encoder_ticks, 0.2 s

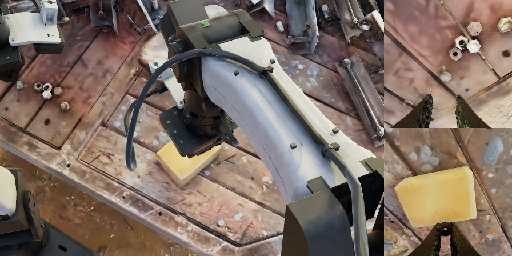R joints 52 122 98 -68 0 -10, 245 86 70, -2 -2 -100, 88 -48 0, 12. L joints 42 94 58 -54 -1 81, 197 410 53, -2 -1 -100, -64 -77 2, 25. Camera 1 3 696, 38 16 -91, 51 -86 7
2637,3432,3167,1273,2051,1936,12,2522,3120,2703,1432,2041,2967,25

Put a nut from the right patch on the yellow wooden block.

2647,3445,3184,1280,2048,1992,6,2476,3089,2706,1403,2045,2849,21
